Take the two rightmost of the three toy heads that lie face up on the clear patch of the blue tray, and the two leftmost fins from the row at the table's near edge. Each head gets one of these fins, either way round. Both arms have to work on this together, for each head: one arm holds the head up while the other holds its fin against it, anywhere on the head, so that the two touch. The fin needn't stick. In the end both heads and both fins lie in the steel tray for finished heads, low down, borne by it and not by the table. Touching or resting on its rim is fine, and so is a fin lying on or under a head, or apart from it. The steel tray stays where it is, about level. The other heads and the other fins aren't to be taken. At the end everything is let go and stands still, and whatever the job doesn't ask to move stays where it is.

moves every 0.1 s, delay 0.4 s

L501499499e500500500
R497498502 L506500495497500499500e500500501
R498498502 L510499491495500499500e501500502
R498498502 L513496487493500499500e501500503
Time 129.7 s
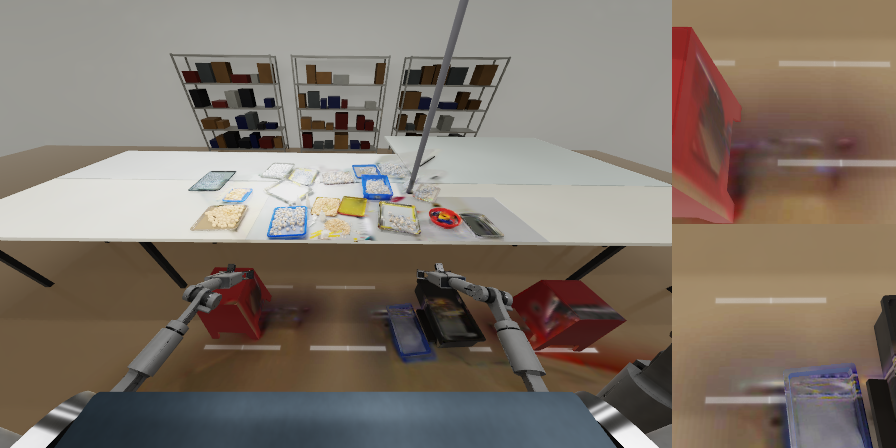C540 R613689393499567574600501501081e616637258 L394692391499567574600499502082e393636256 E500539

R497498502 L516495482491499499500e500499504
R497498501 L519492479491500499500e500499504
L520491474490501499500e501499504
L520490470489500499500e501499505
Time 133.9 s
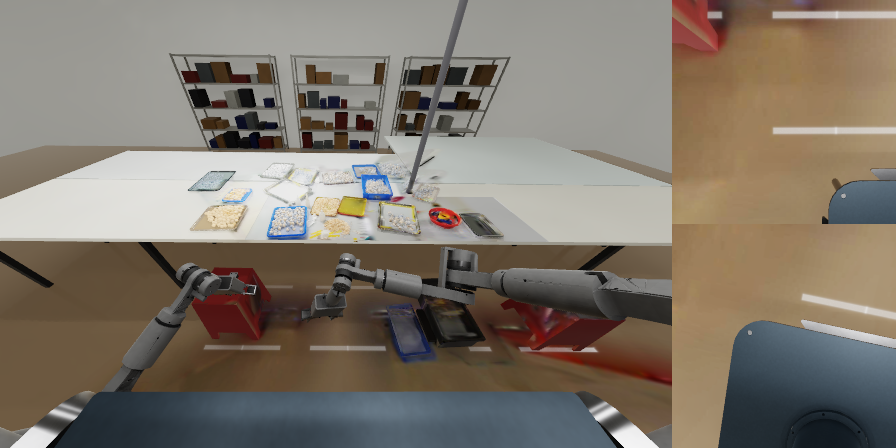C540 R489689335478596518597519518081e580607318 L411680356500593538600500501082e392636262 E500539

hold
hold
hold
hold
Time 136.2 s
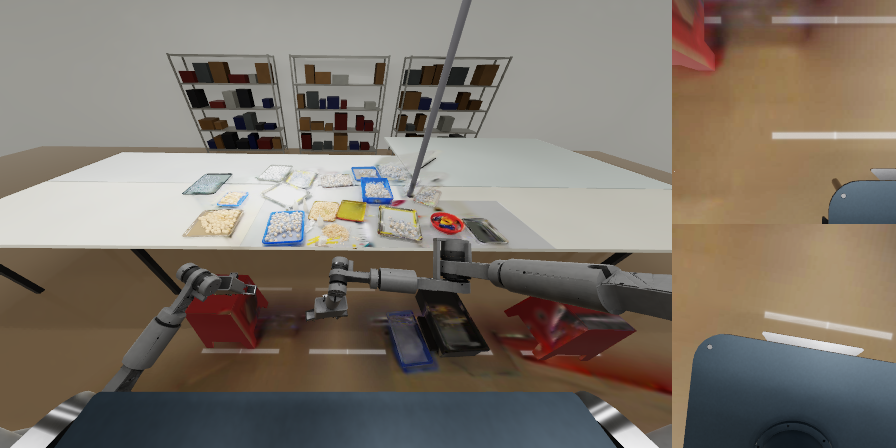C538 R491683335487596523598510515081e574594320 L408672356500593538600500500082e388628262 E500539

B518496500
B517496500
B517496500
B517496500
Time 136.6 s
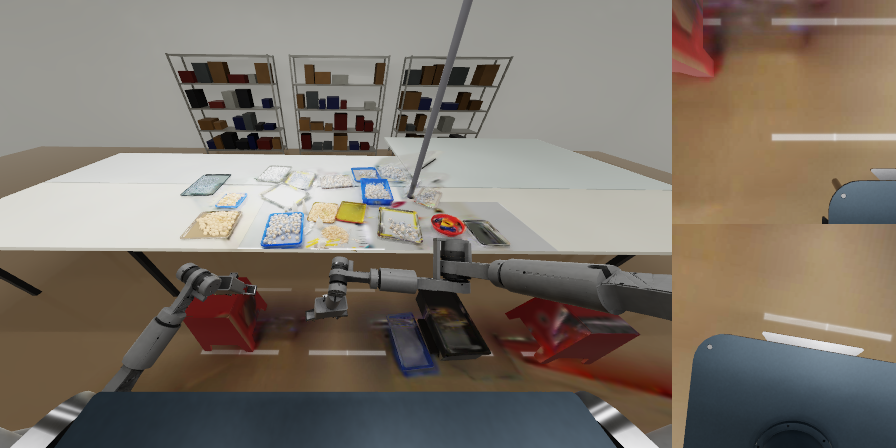C540 R492685338487596523598510516081e575597322 L408675358500593538600500500082e389630264 E500539

B518496500
B518496500
B518496500
B518496500
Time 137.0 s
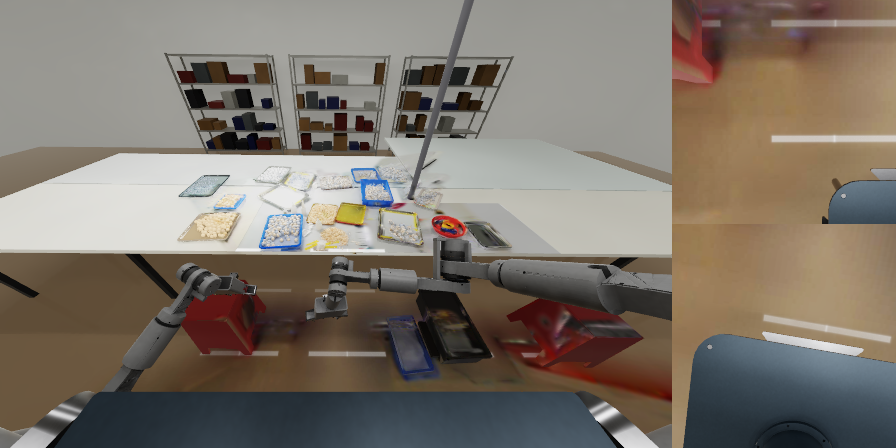C540 R494683331487596523598510516081e577595316 L411673351500593538600500500082e392629258 E500539

B518496500
B518496500
B518496500
B518496500
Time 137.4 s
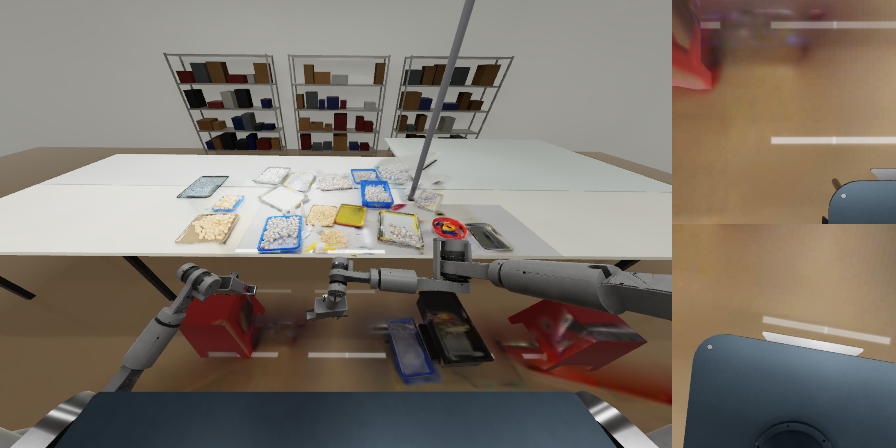C540 R494692333487596523598510516081e578604317 L411682352500593538600500501082e392638259 E500539

B518496500
B518496501
B518496501
B518496500
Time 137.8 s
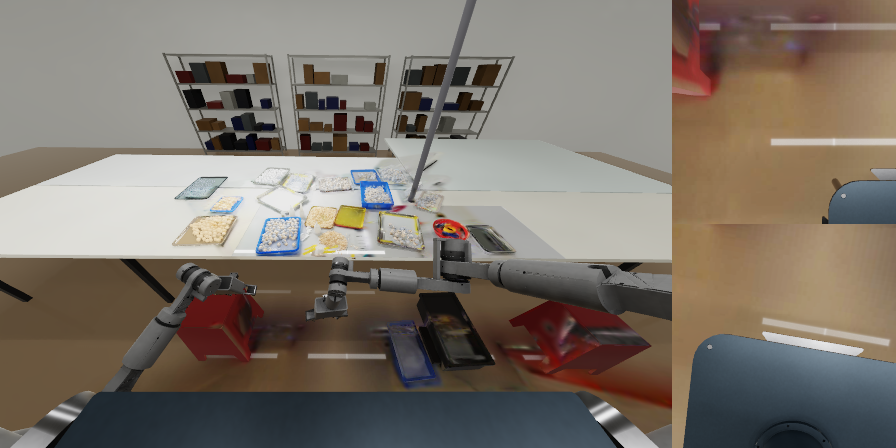C539 R493686334487596523598510516081e576598318 L409676354500593538600500500082e390632261 E500539

B518496500
B518496500
B518496500
B518496500
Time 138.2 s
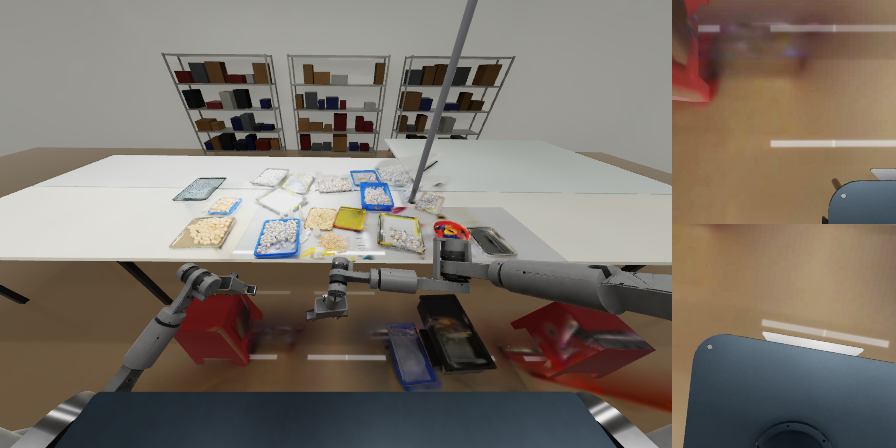C539 R492687334487596523598510516081e575599319 L409677354500593538600500500082e390632260 E500539

B518497500
B518497500
B517496500
B517496500
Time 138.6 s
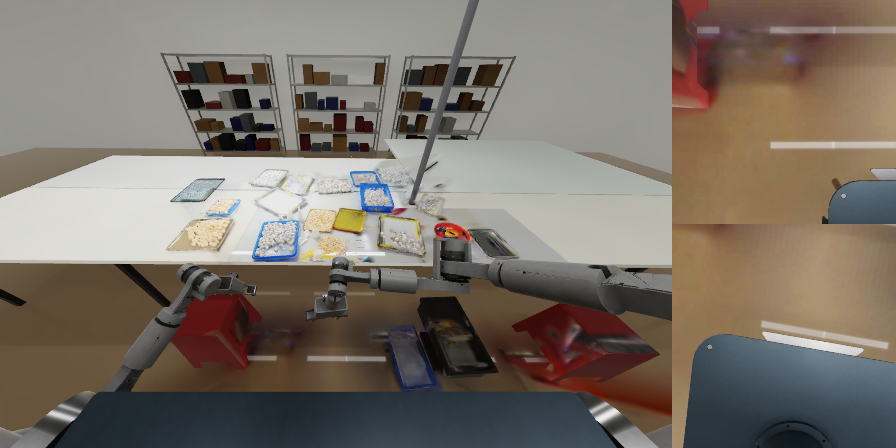C539 R491687336487596523598510516081e575598321 L408676356500593538600500500082e389632262 E500539

B517496500
B518496500
B518496500
B518496500
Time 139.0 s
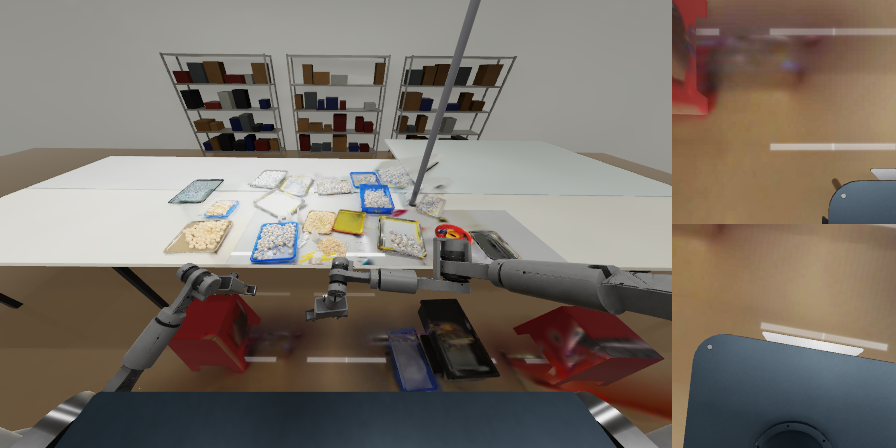C539 R491687336487596523598510516081e574599320 L407677356500593538600500500082e388633262 E500539

B518496500
B518496500
B518496500
B518496500
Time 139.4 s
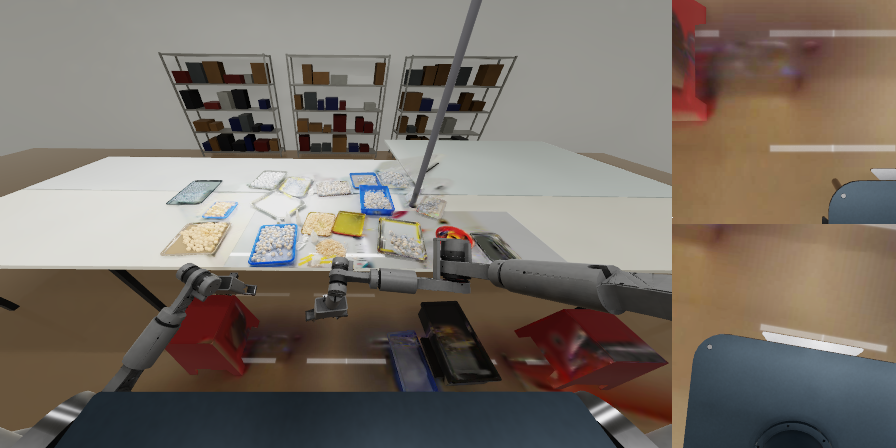C540 R490688334487596523599510514081e573600316 L407678356501593538600500498082e386634262 E500539

B518496500
B518496501
B518496500
B518496500
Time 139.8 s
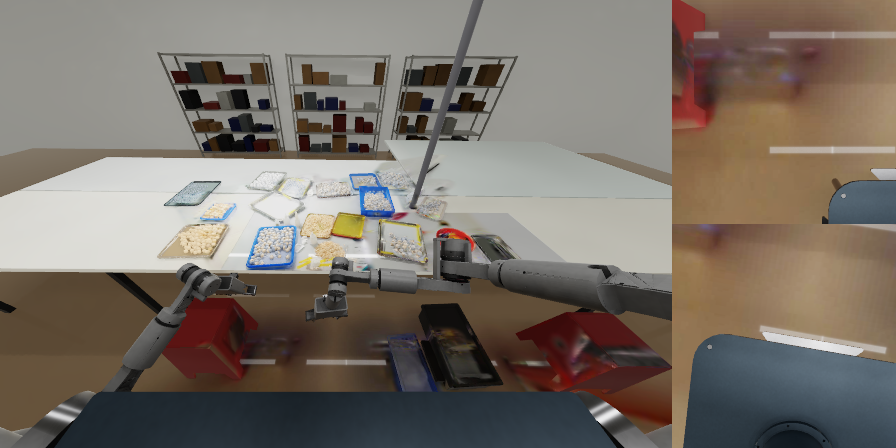C539 R492686335487596523598510516081e575598319 L409676355500593538600500500082e390632261 E500539

B518496500
B518496500
B518496500
B518496500
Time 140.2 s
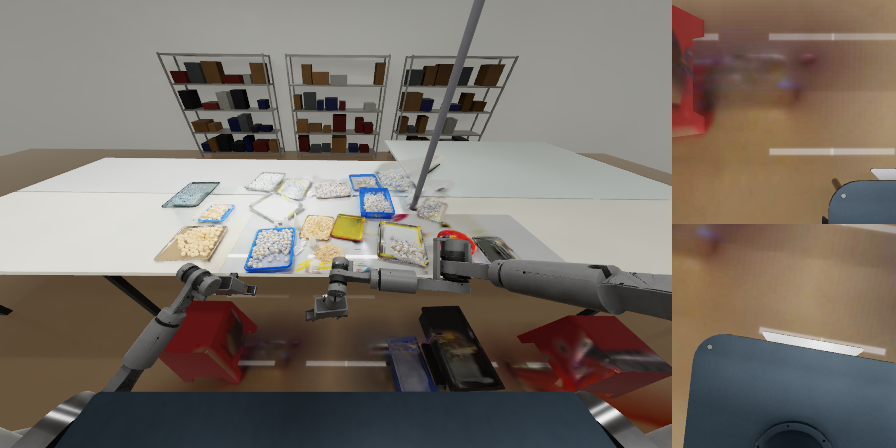C539 R489688334487596523598510515081e572599318 L405677355500593538600500500082e386633261 E500539

B518496500
B518496500
B518496500
B517496501
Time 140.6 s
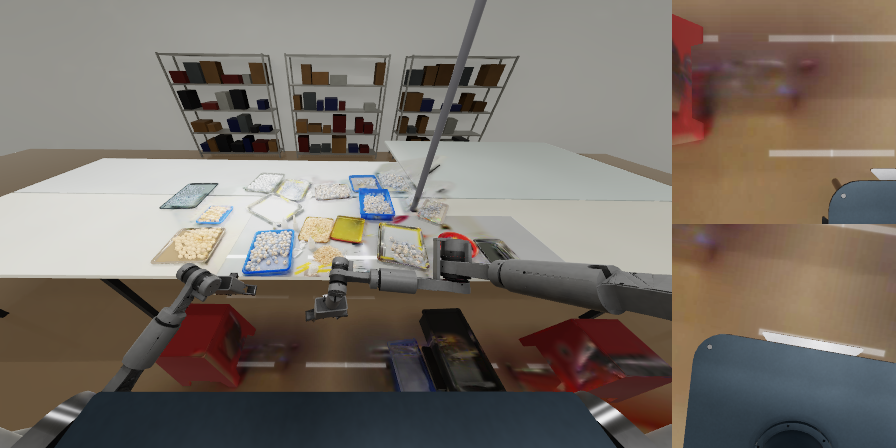C540 R491689332487596523598510516081e574601316 L408679352500593538600500500082e388635258 E500539

B517496500
B517496500
B518496500
B518496500
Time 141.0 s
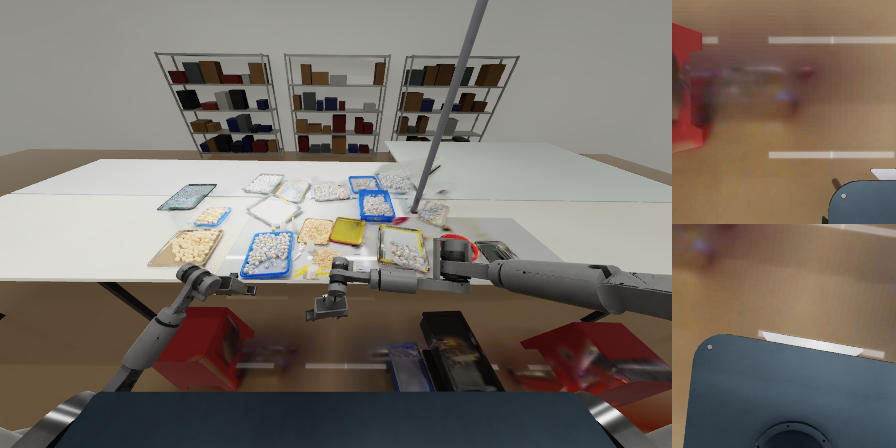C539 R493688336486596523598510516081e576599320 L409677355500593538600500501082e391633261 E500539

B518496500
B518496500
B518496500
B518496500
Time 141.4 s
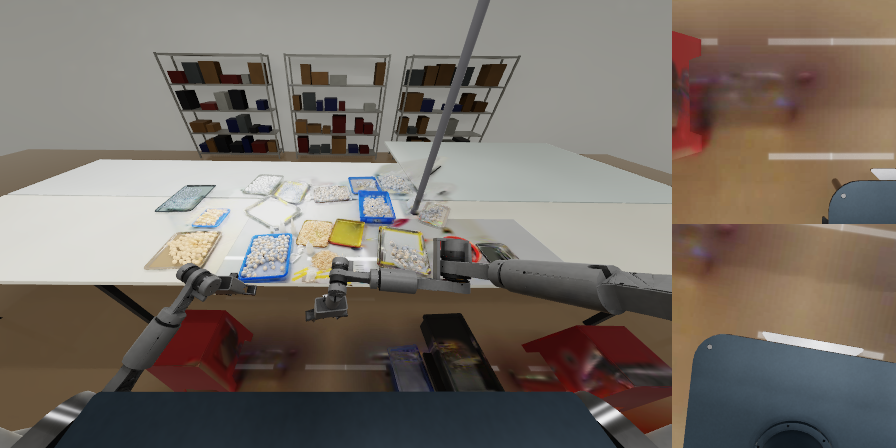C539 R491688332487596523598510515081e575599316 L408678353500593538600500500082e389633259 E500539

B518496500
B518496501
B518496500
B518496500
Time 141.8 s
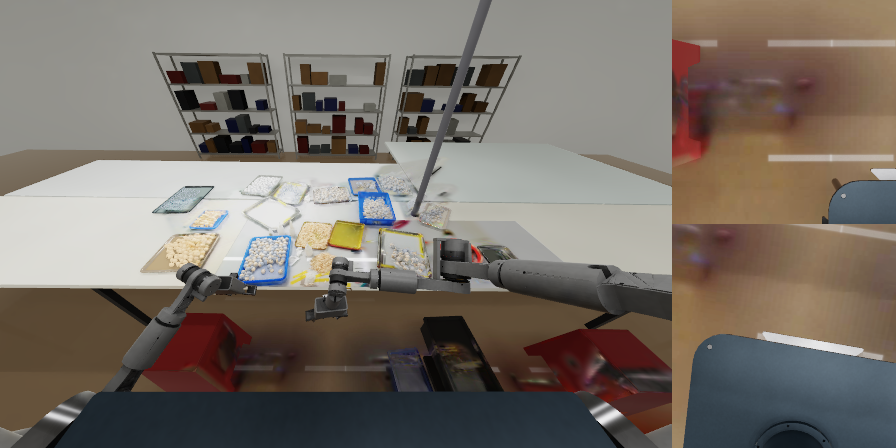C539 R489687332487596523598510516081e572598316 L406677352500593538600500500082e387632258 E500539

B518496500
B518496500
B518496500
B518496500
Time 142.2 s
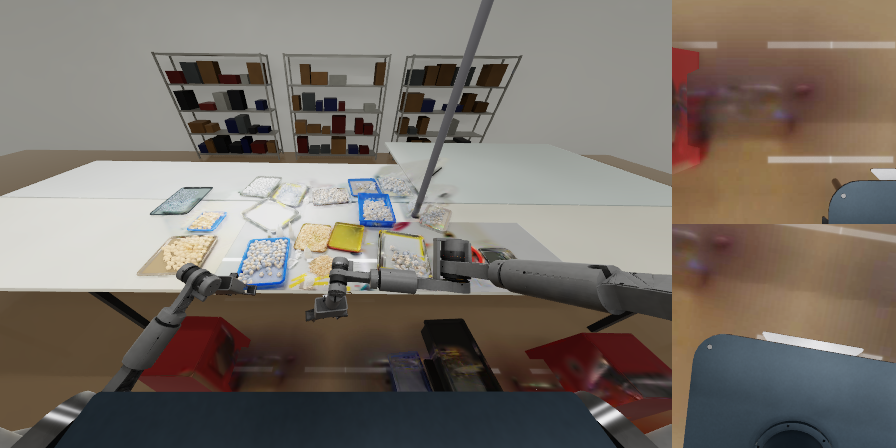C539 R486691335487596523598510516081e570602319 L403680355500593538600500500082e384636262 E500539

B518496500
B518496500
B518496500
B518497500
